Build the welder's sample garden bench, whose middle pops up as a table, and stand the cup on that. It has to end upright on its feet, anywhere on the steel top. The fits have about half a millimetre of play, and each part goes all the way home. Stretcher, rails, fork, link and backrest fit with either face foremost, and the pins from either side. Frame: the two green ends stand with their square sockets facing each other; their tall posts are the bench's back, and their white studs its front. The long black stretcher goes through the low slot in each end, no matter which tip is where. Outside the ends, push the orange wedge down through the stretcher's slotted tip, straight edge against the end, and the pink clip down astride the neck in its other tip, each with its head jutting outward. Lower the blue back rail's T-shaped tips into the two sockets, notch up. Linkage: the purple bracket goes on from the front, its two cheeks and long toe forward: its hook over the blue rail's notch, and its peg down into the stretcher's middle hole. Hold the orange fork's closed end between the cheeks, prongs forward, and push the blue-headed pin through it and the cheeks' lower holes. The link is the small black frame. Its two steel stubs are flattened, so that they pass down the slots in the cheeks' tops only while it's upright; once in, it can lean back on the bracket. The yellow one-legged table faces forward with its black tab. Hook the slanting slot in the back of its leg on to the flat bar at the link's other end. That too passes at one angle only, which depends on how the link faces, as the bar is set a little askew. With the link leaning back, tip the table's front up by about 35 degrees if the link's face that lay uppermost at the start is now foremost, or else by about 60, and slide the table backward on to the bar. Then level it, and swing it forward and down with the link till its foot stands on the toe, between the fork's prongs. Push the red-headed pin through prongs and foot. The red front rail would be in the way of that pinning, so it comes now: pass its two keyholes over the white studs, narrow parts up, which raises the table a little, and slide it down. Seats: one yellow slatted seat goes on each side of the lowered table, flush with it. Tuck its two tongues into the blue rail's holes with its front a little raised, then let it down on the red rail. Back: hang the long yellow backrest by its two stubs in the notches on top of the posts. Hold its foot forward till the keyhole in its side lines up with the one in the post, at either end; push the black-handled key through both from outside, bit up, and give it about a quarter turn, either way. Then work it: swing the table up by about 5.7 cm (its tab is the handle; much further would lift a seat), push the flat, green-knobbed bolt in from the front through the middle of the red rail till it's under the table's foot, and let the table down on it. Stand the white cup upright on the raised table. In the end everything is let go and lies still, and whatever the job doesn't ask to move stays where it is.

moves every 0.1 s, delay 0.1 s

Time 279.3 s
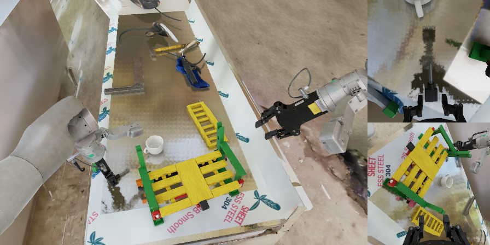C547 R547607345433574509433435536033e628567271 L440667345507600505563500423034e421582268

R495523521491519508500 L493490497504504484500
R494526525490523509500 L495495496506505480500
R493531528488526510500e504519507 L492501495508503479500
R492533530487528511500e503521509 L493504494509502478500
R491535531487529513500 L493505494510501480500
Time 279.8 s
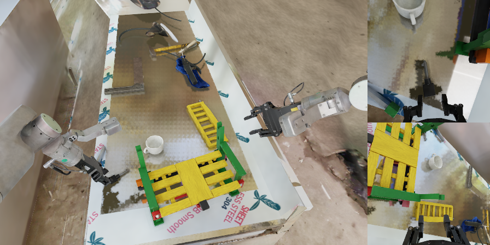C547 R543617359429565526464434566035e630572273 L439662344536593513555490417034e411586259

R492536531487529512500 L493505494512499481500
R492536531487528512500 L494505494513497481500
R490536530487528512500 L493506494514495482500
R490537530487528511500 L493505494514494484500
R489537530487528511500 L494505493514493486500
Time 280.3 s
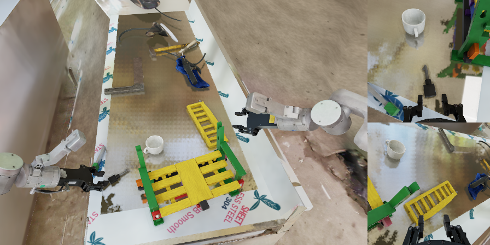C547 R539634379437556553528453583035e626580281 L436663342566566537554493416034e398598243

R489536531487528511500 L494504494512493488500
R489537530487528511500 L495503494509494490500
R490535528488526510500e474526525 L496502496508495493500
R489534526488524510500e472527523 L497503496506496495500
R490531523490521510500 L499503497503498498500
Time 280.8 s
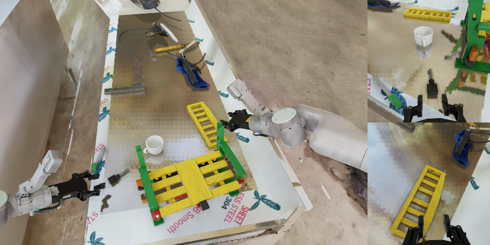C547 R536648395456558569572477566035e615587292 L434663341570545555562499421034e394603232

R491528520491519508500 L500502498
R492523516492516506500
R492519513494513505500
R493515511496508504500
R494513509497504503500
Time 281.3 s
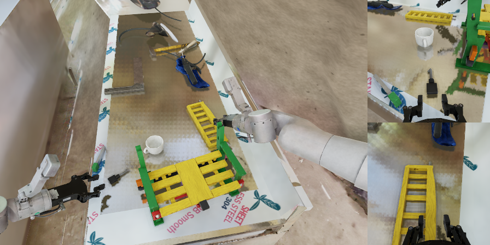C547 R533660405472563572592497539035e602597300 L434664340570542557563500422034e394604231

R497507505
R498503501
R498501499
R498501499
R498501499
hold
